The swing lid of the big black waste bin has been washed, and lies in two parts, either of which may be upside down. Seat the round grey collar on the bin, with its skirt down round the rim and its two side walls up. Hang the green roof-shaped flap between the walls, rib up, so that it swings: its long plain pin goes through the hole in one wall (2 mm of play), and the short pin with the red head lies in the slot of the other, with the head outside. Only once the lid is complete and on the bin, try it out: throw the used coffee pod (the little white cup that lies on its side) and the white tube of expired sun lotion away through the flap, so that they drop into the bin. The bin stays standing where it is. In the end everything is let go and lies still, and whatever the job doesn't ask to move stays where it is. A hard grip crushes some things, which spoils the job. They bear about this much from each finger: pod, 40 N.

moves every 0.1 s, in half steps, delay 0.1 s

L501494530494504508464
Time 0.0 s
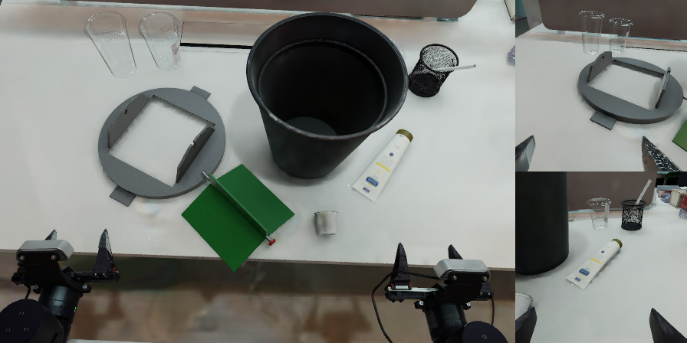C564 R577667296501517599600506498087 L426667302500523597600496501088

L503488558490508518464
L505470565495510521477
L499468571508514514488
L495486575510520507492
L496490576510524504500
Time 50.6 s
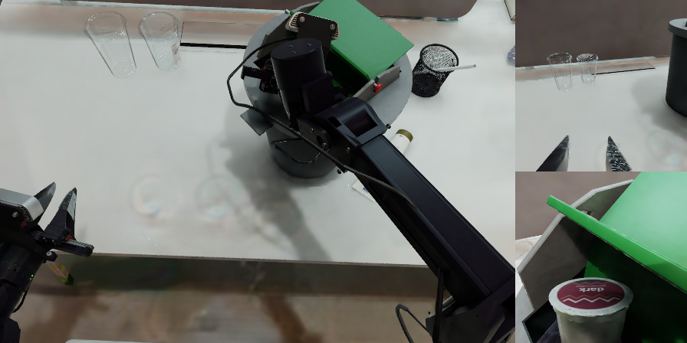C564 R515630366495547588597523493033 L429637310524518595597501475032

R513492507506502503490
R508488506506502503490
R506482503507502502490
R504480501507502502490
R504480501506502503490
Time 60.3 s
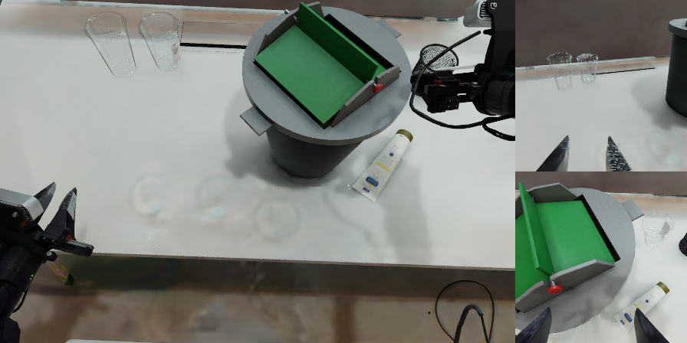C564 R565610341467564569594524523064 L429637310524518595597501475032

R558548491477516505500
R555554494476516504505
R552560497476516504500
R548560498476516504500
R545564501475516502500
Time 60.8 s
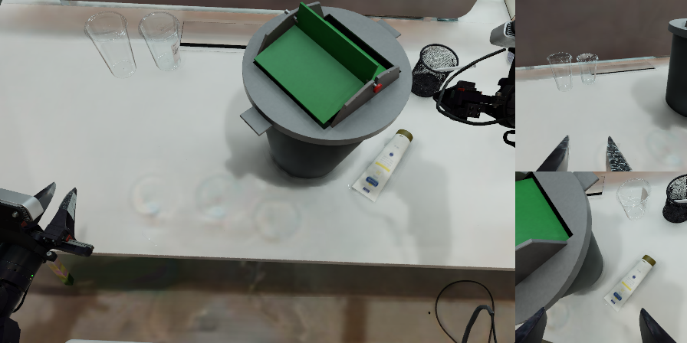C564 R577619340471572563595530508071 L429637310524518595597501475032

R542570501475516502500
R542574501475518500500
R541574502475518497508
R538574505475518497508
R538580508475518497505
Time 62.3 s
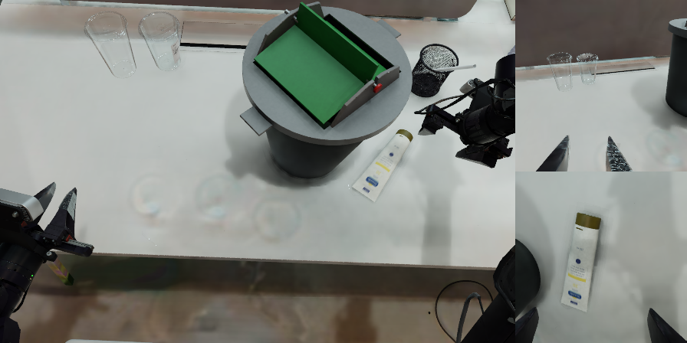C564 R591666348485595526587525458084 L429637310524518595597501475032

R489540505483514497500
R493530504486512497500
R491524506487512496500
R490530504485512496500
R487528501486510497500
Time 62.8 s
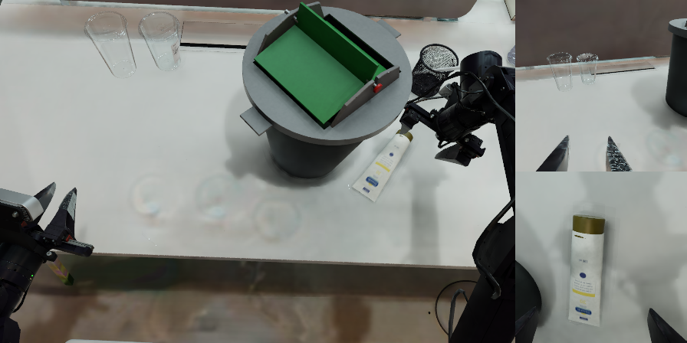C564 R586675353487598518583520448084 L429637310524518595597501475032

R494520500489508497500
R500516497490506496500
R501516496490506496500
R500516497490506496500
R500516497490506496500
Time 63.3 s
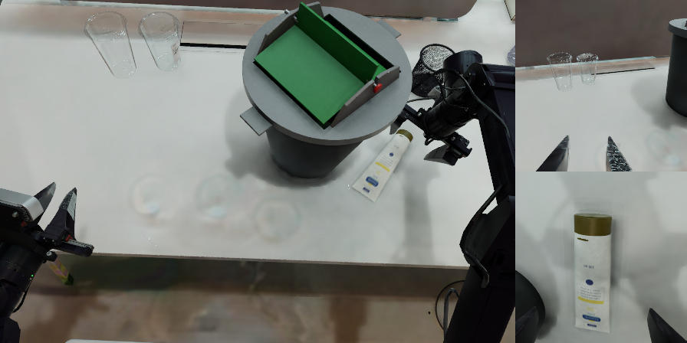C564 R583679355488598514580518443084 L429637310524518595597501475032

R500514497493504496500
R503510494493502496500
R507504493496502496500
R507504490496502496500
R507504490496502496500
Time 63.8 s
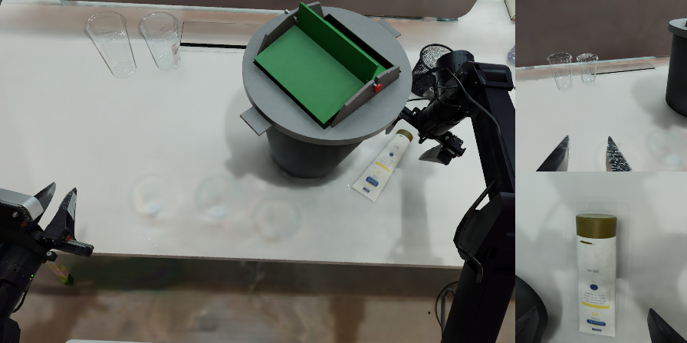C564 R582681355488599512579517441084 L429637310524518595597501475032

R510500493496500496500
R510498493497500494500
R507500493
R503502494
hold
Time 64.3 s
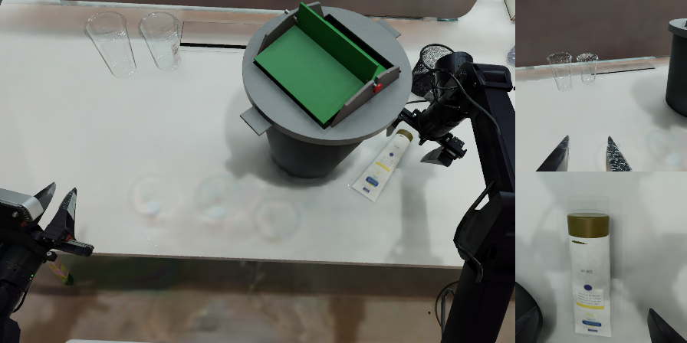C564 R583681355490599510579514440084 L429637310524518595597501475032

hold
hold
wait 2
R497522503
R496540504
R494546506
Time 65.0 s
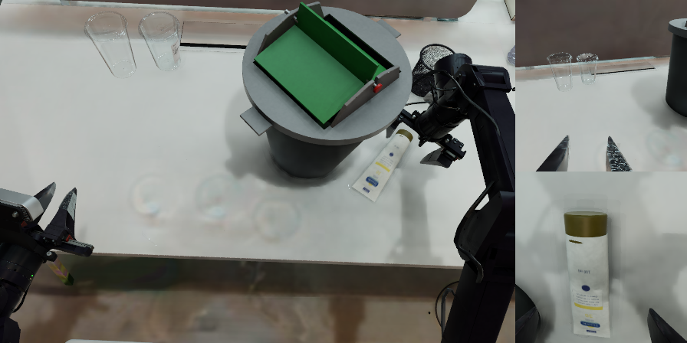C564 R583683354490599509579514440084 L429637310524518595597501475032

R496528507
R496524507
R497528506
R497530503
R497528503
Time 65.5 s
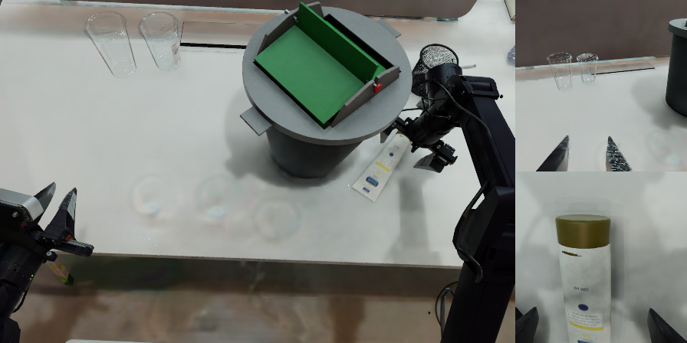C564 R582688355490599510579514440084 L429637310524518595597501475032

R497528503
R497526503
R497526503
R497526500499502501500
R497520500499502501460
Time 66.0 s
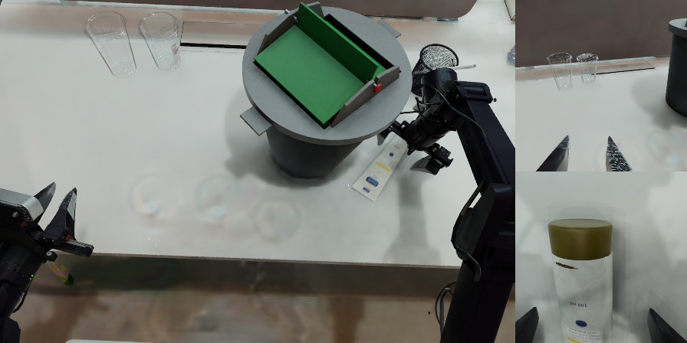C564 R581693355490599511579514440084 L429637310524518595597501475032

R499514501499502501460
R499510501499500501460
R500510500497500500469
R500512497497500500480
R500512497497502500485
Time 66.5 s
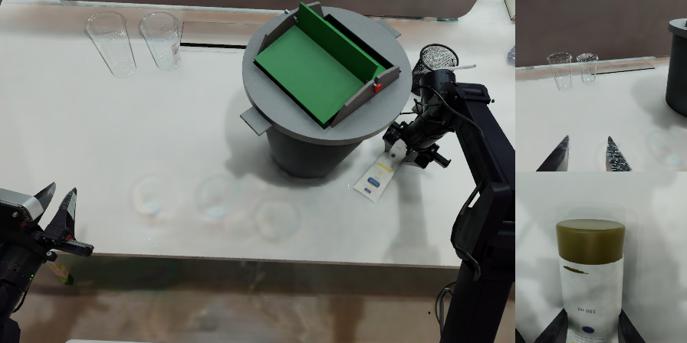C564 R581693356489599511579515440037 L429637310524518595597501475032

R501510499499500499485
R501510499499500499485
R501510499
R501510499
R501510499
R501508499
R501510499
R501510499
R501508499
R501510499
R514482495
R527452493
R531424478503504503490
R533408468510508507490
R525396451518512513490
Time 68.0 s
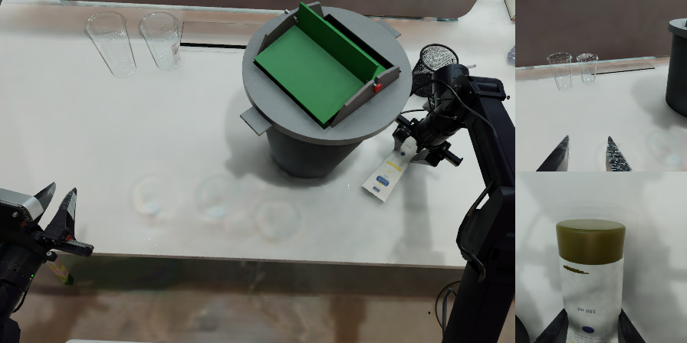C564 R585686353490599511577515438037 L429637310524518595597501475032

R518390444524514516490
R516390442525516517490
R518390444527516519490
R509394446527514516490
R501396449528512515490
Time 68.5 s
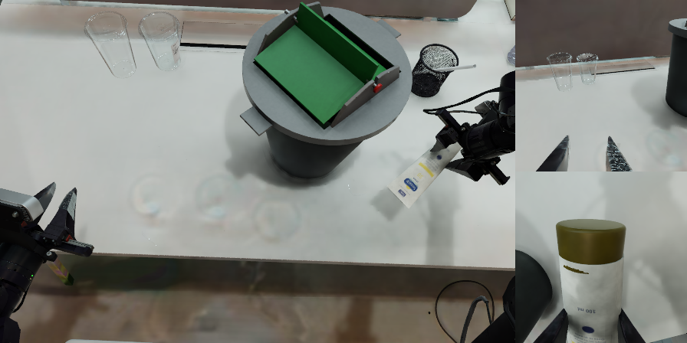C564 R591665340483595525568530433037 L429637310524518595597501475032

R485400456530508510490
R472402463531504506490
R459404470531500500490
R448408475533498496490
R434412483533496491490
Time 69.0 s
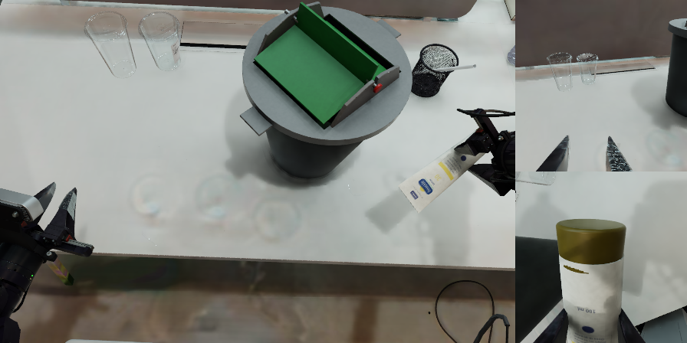C564 R588641328482586547562547437037 L429637310524518595597501475032

R428416489533494485490
R417418495534492481490
R410420499537492478490
R405420500539492477490
R407420501537492475490
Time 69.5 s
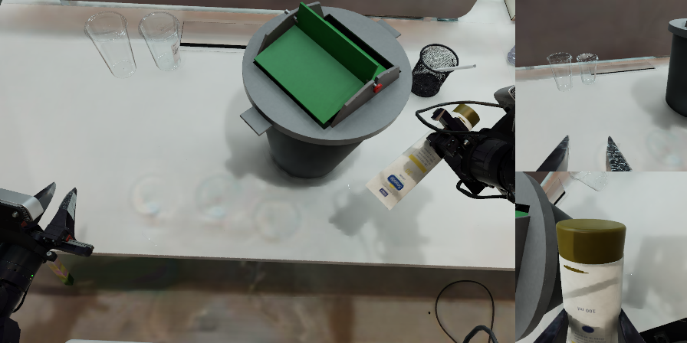C564 R567625324489575565574550455037 L429637310524518595597501475032

R409418501537492475490
R409412504539492477490
R409412504539494477490
R408414503539494477490
R411416503539494477490
